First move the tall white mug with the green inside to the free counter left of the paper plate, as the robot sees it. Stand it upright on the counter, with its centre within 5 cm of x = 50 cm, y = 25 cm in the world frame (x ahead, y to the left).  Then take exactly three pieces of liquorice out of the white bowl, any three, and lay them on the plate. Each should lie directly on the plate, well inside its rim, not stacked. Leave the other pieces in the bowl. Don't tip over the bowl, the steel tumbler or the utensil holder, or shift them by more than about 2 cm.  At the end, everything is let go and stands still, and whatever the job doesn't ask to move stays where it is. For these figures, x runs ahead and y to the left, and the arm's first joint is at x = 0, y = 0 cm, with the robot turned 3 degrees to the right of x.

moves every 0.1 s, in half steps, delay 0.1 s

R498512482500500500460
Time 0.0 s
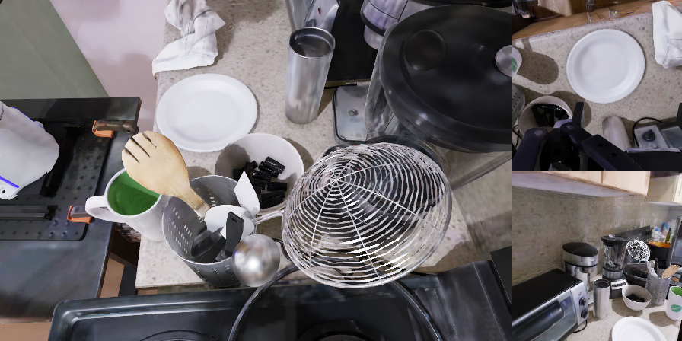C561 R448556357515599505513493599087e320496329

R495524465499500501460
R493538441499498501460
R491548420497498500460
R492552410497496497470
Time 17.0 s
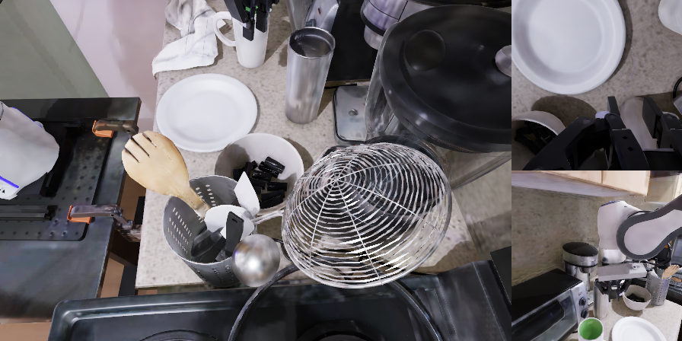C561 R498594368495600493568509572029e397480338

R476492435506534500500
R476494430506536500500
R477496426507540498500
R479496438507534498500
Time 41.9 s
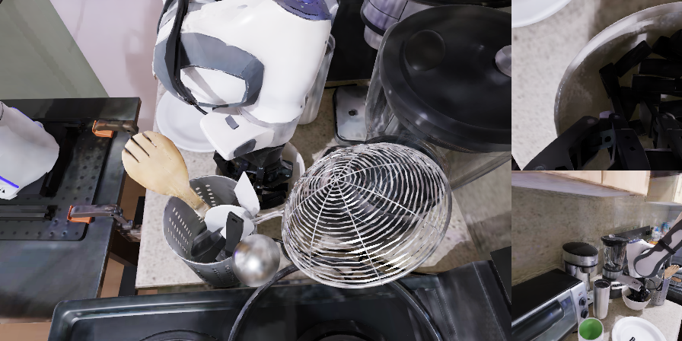C561 R494631309483598490597515482019e416489327

R492508500499502501485
R492508500499500501485
R492508500499500501485
R497490503
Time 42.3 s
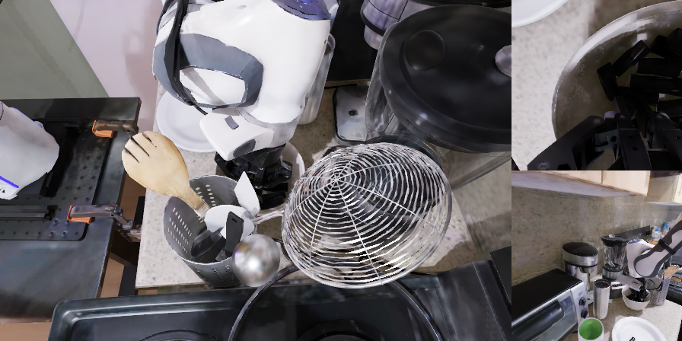C561 R494631309483598490597515482015e416488327

R500472506
R504448510500502500490
R507424513501502499490
R506394520504502493490
R503372528507500490490
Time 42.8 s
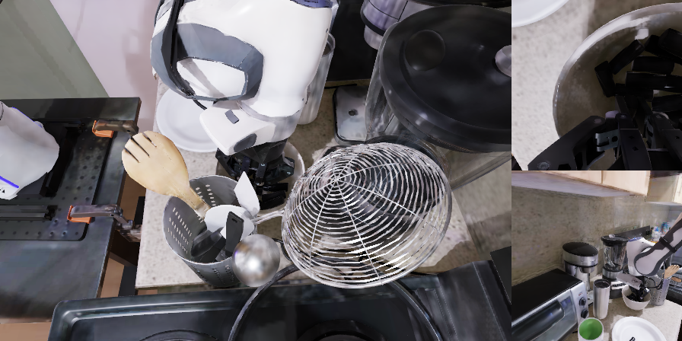C561 R496628309485598489598513482014e413487327

R498380531510500490490
R488396533511500491490
R481432529510498496490
R479462525508498500490
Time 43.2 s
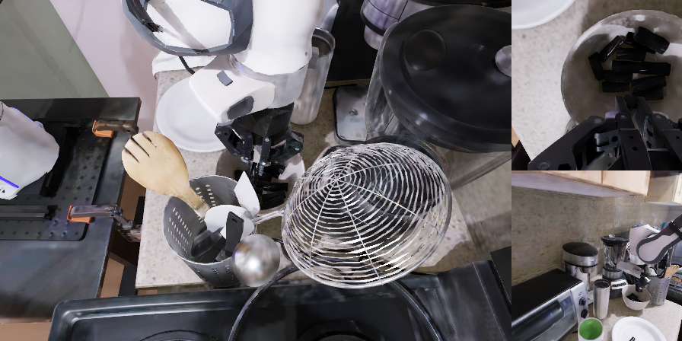C561 R498613311492599491598506481014e404483328

R482480522507498504490
R486488520507498504490
R489488520507498504490
R492486520507498504490
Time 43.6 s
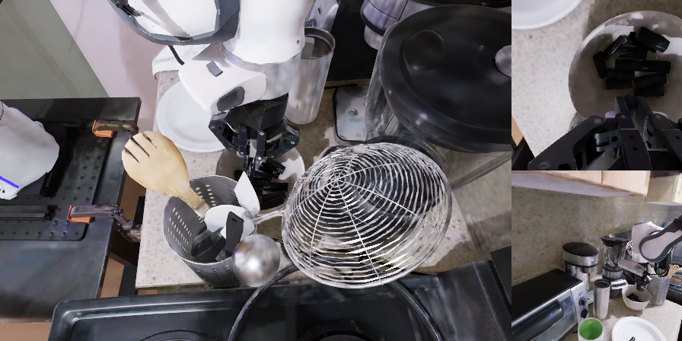C561 R497611312493599491598505481014e401481328

R493486516506498503490
R496486510
R499490504
R500494500
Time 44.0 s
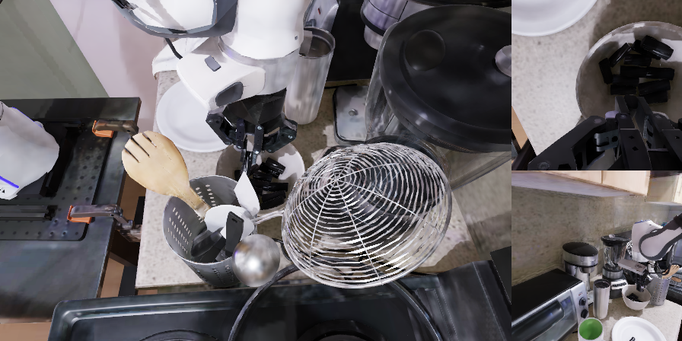C561 R496609314492599494598507482014e400481328

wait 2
R501504499
R501504499
R501504499
R501504499
R501504499
R501504499
R501504499
R501504499
R501504499
R504502498
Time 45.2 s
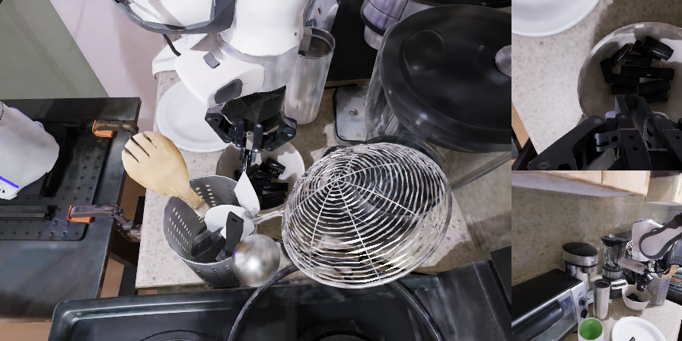C561 R495609314492599494598507482014e399481328

hold
R504500498
R504498498
R504498498
R495494514496500499490
R485488530491500497490
R470488554486500495490
R453486572480500495490
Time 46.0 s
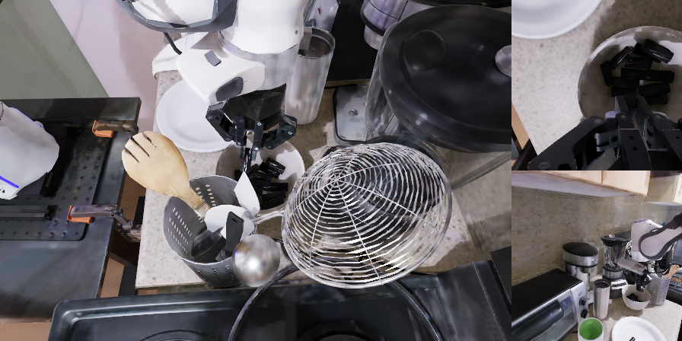C561 R496609315491599494598507482014e400481329

R445486575479500493490
R437492575483500492490
R434500572487500493490
R432506568491500492490
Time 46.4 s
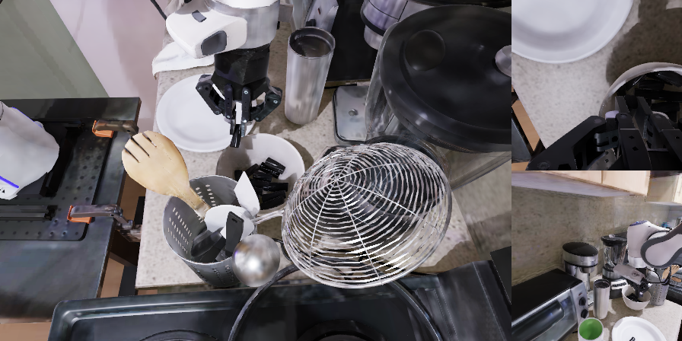C561 R490609328492599486598506482014e395479332

R435518568493500493490
R436526566494500492490
R438530565494500492490
R439534564494500492490
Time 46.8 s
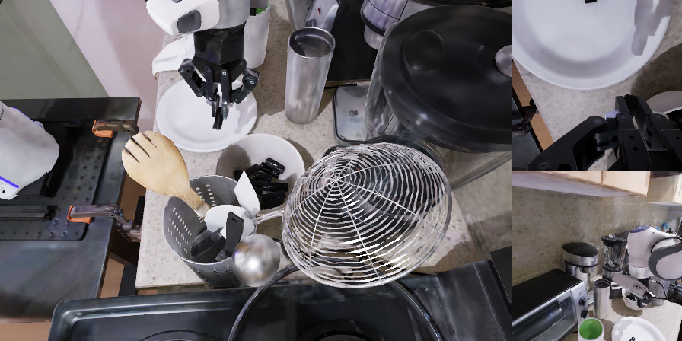C561 R481612340492598484598505482014e391478334

R442534564494500492490
R443534562494500492490
R443536562494500492490
R448536561494500492490
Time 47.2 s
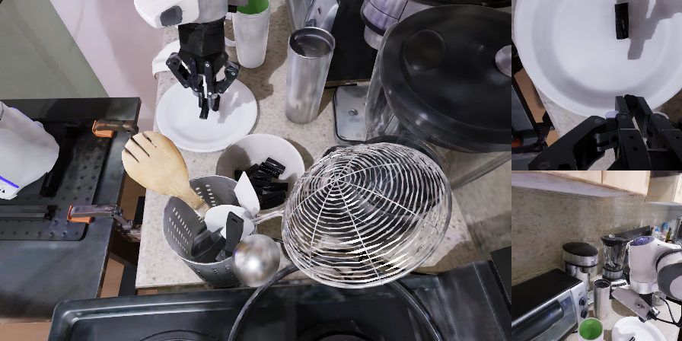C561 R474618349493598483598504482014e390478336

R453534555494498492490
R465528539496498493490
R475532526497500494490
R483534517498500493490
